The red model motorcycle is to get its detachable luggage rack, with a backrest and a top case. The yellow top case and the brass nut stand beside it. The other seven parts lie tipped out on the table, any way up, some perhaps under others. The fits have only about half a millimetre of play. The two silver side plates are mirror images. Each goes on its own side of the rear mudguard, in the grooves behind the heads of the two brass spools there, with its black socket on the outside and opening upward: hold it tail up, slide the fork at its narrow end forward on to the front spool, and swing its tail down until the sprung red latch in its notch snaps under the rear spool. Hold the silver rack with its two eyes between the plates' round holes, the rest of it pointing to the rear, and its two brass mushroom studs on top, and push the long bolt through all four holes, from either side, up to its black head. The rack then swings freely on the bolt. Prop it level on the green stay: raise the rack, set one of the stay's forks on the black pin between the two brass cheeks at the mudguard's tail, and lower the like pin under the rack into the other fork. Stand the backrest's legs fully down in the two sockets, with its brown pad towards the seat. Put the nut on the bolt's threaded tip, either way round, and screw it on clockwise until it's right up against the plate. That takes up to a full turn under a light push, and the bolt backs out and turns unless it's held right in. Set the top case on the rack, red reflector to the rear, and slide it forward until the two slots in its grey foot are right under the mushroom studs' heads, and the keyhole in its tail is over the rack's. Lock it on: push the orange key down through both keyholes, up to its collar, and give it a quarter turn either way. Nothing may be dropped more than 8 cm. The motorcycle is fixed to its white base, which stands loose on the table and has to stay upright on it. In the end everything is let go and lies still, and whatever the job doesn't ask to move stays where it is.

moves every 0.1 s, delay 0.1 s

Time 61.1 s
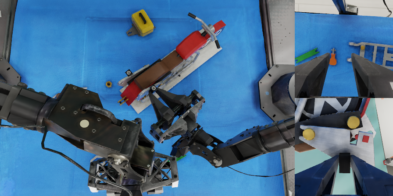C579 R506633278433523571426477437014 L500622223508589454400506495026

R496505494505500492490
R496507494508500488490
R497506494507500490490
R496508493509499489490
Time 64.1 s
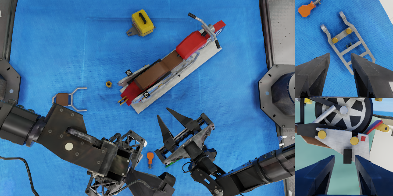C579 R518642262449540576422516439025 L489644231511598483451491413022

R550523458474506489500 L485524510508467500500
R551523457474508488500 L487528510507470499500
R551523456474509488500 L489531509506473498500
R551523456475510487500 L495528506504485498500
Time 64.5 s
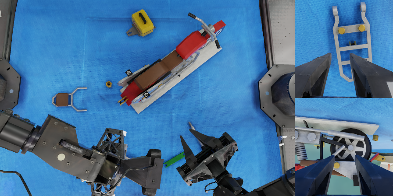C579 R536650249464568564418511444025 L485653234514599496492497400022

R550522454474511487500 L498525502503495499500
R539523463478510489500 L499517501
R529525472482509491500 L498510501
R516523487489506495500 L498506500
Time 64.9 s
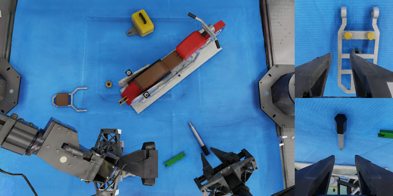C579 R549659237482586548413509451025 L485658235516599498497498400022

R509523498495503497500 L498505500
R505516502498502498500 L498505500
R503509502 L498505501
R502505501 L498503500
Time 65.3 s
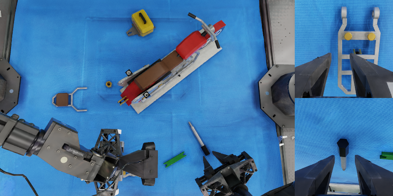C579 R551664236485588545412509453025 L485659235515599498497499400022

R503504501 L499502500
R503503501
R502502500
hold
